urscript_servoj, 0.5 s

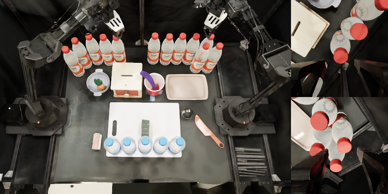R joints -67 2 -5 0 94 -28, 333 -323 250, -1 -1 -100, 79 -62 0, 52. L joints 42 24 -37 1 102 -174, 324 116 249, 0 0 -100, 82 58 0, 51. Camera -291 -10 1020, 37 -1 -93, 0 -100 1
servoj([-1.1726, 0.0356, -0.0880, 0.0057, 1.6339, -0.4901]) # right
rq_move(43) # right
servoj([0.7314, 0.4152, -0.6458, 0.0099, 1.7875, -3.0343]) # left
rq_move(48) # left

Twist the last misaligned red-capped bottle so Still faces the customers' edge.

servoj([-1.1939, 0.0167, -0.0680, 0.0103, 1.6236, -0.4994]) # right
rq_move(44) # right
rq_move(45) # left
